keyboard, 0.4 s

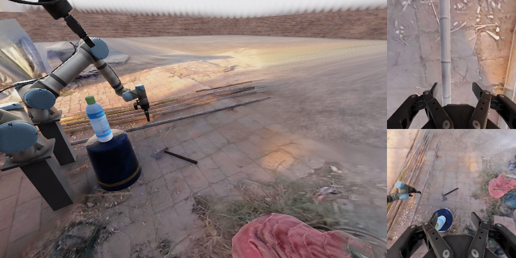R -400 58 720, 40 88 26, 53 1 -85, 88. L -423 716 1338, 6 100 2, -34 0 94, 87. Camera 848, 0 52 85, 100 0 0

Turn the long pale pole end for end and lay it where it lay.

L> a84 r6 s50
